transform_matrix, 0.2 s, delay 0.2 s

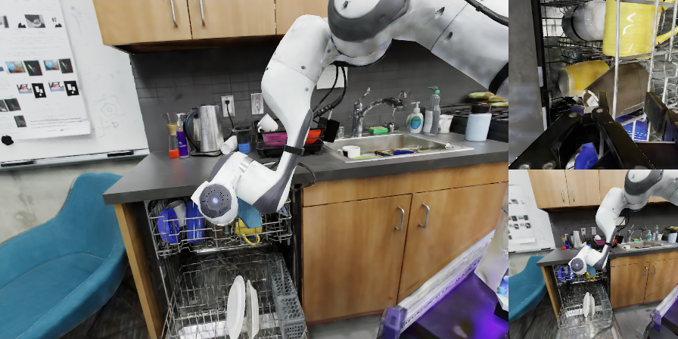R 628 299 -98, 75 -36 -56, -50 24 -83, 40. Camera -67 573 306, 83 -47 -32, -51 -86 -7
matrix: -0.430 -0.503 0.750 0.628 -0.903 0.240 -0.357 0.299 -0.001 -0.831 -0.557 -0.098; gripper: 0.040

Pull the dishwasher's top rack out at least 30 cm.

matrix: -0.418 -0.501 0.758 0.668 -0.908 0.229 -0.350 0.293 0.002 -0.835 -0.550 -0.123
